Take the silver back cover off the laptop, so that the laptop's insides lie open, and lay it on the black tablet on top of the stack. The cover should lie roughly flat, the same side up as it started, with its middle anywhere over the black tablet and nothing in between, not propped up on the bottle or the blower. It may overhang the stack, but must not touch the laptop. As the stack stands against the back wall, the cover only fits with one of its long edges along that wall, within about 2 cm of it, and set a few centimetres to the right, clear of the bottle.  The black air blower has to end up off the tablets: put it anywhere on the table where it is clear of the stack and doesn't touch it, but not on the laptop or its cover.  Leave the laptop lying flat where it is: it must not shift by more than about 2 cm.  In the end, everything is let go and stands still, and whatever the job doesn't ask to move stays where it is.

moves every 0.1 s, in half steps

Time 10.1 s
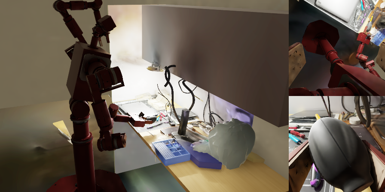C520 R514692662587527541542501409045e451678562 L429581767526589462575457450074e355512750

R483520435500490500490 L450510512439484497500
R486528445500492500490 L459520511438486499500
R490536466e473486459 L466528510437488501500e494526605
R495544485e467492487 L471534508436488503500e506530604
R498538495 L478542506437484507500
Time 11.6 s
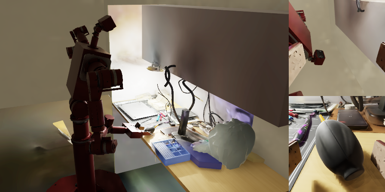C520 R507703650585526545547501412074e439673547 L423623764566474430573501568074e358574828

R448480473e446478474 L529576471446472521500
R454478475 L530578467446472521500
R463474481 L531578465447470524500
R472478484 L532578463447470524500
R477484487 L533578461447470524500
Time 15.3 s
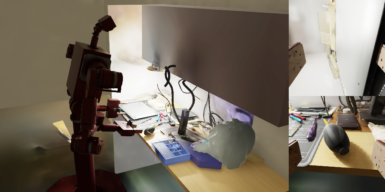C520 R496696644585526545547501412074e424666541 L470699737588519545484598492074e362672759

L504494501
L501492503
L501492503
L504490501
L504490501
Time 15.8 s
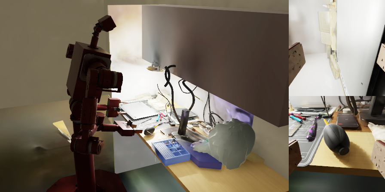C520 R496696644585526545547501412074e424666541 L470698737588519544483598491075e362672759

L504490501
L504490501
L507490503
L509490506
L505494504
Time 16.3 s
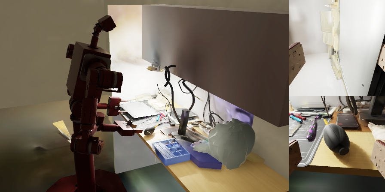C520 R496696644585526545547501412074e424666541 L471696738588519545483598491075e362672760

L502496501
hold
hold
L509500504503506493500
L519498507505512487500
L524498510504514489500
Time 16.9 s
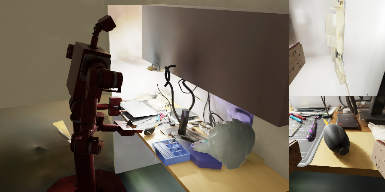C520 R496696643585526545547501412074e424666541 L474695739591512540489599494075e364672764

L526500510504516491500
L520500508502512494500
L517498507501508498500
L511498504494504509485
L507498505491500518485
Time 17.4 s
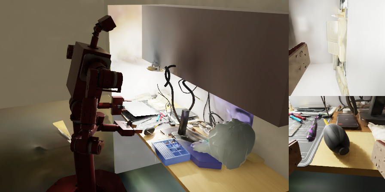C520 R496696643585526545547501412074e424666541 L479694741594514532488599494063e367671772

L502500501494500510460
L498502499497500503460
L500500500500500500464
L500500500500500500475
hold
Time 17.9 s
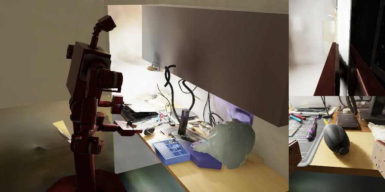C520 R496696643585526545547501412074e424666541 L479694741593517532485598491004e366671771

hold
hold
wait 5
L518486488502502501497
L534470475
L549456464499502497497
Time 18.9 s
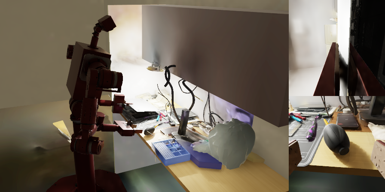C520 R496696643585526545547501412074e424666541 L482692738593518531484598492004e368672769

L560448457500502496497
L579448458501506496497
L594448460501510498497
L604456471499510497497
L611466480499512497497
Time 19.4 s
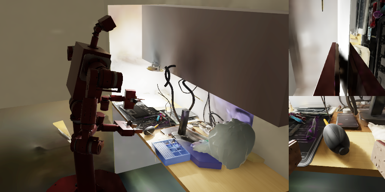C520 R496696643585526545547501412074e424666541 L508678727596515524486599494004e386675759

L613476498500508500497
L614482511e580494478
L615488520e579488476
L613492526497498501497
L608496509498498506497
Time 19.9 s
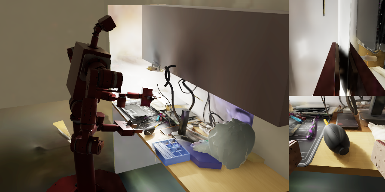C520 R496696643585526545547501412074e424666541 L539676731596518522484598494004e409672753

L607498487498498506497
L580502450495498507497
L554504420497500507497
L541508419497500507497
L533512429497500507497
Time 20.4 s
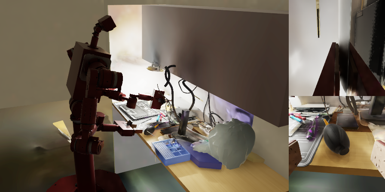C520 R496696643585526545547501412074e424666541 L556678715594525522476597491004e426663738

L523526453496500509497
L514538475496500511497
L506534490497500507497e518488503
L503528497498500506497e516492513
L502514501
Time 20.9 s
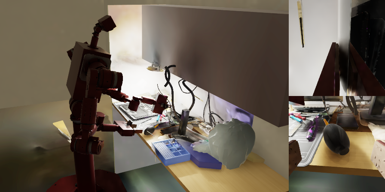C520 R496696643585526545547501412074e424666541 L559687711592533522469594488004e432659734

hold
hold
hold
L506508502
L510518502
L508516501502498501497
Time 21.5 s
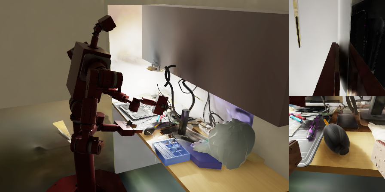C520 R496696643585526545547501412074e424666541 L560689711592533522469594488004e433658734

L504510500
L501506498499500504515
L500504500496500509515
L498512499493500517520e509492499
L497522497489500522515e513490501
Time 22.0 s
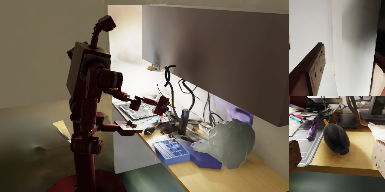C520 R496696643585526545547501412074e424666541 L560692711588543521460590485033e435656732

L499526497488500523519
L500528500488500523516
L500522500489498522519
L498516499492498520516
L493504495494500515511e519486507
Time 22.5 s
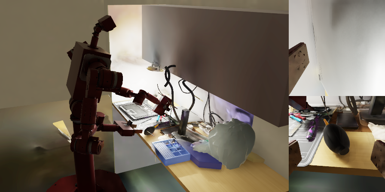C520 R496696643585526545547501412074e424666541 L559698710577561517443579478070e439652729

L490496494494500510508e510494513
L485496494
L480498492
L487502495
hold
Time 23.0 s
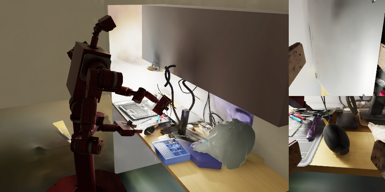C520 R496696643585526545547501412074e424666541 L556697709575564516440576476074e438653731

hold
hold
L489500496
L478500491
L470498490
L467494487
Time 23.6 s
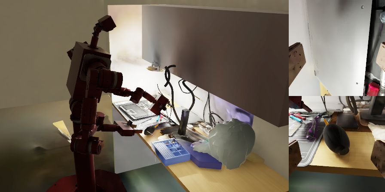C520 R496696643585526545547501412074e424666541 L551696707575564516440576476074e435656731

L460482488
L452470491
L444466495e474522516
L442464494e475520518
L456472497
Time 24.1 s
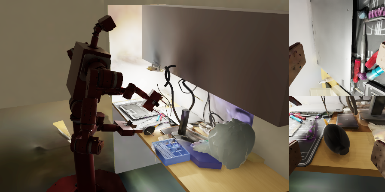C520 R496696643585526545547501412074e424666541 L538687705576564516440577476074e428661733

L468478498
L483490500
L496498500
hold
hold
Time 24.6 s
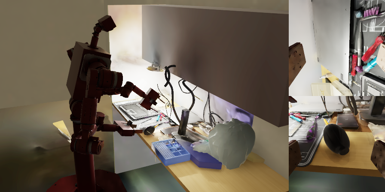C520 R496696643585526545547501412074e424666541 L535685705575564516440577476074e426662733

hold
hold
hold
hold
hold
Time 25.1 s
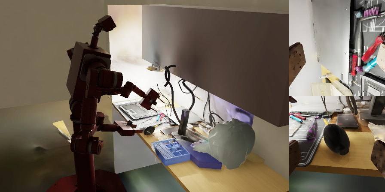C520 R496696643585526545547501412074e424666541 L535685705575564516440577476074e426662733

hold
hold
hold
hold
hold
